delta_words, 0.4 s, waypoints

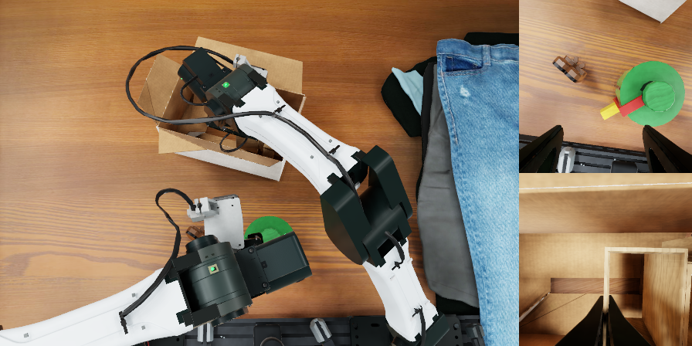R -14 783 377, 8 93 35, 96 2 -29, 3. L -30 691 103, -3 93 36, 98 -4 17, 62. Camera 866, 2 95 32, 100 -2 0

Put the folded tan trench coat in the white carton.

R right 5 down 22 away 1 tipleft 1 close 3 L left 4 down 3 away 1 tipleft 2 open 1
